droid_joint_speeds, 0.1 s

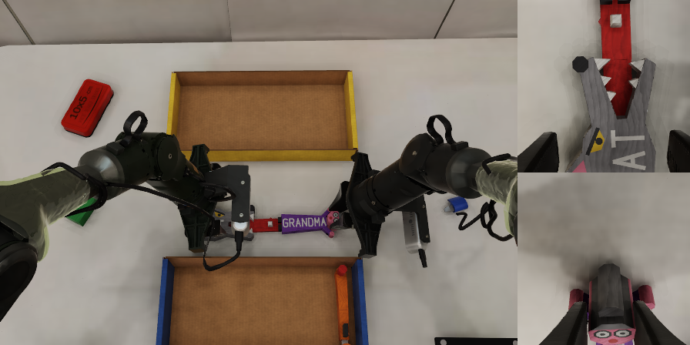R joints 19 108 -47 41 35 73, 267 -124 34, -1 43 -90, -100 0 1, 24. L joints -32 109 -58 -26 38 78, 267 71 61, 1 -30 -95, -100 -1 -1, 62. Camera -9 -11 857, 40 2 -92, 0 -100 -2

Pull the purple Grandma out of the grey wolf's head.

[0.00, 0.00, 0.00, 0.00, 0.00, 0.00, 1.00, 0.01, 0.00, -0.01, 0.00, 0.01, 0.01, 0.37]
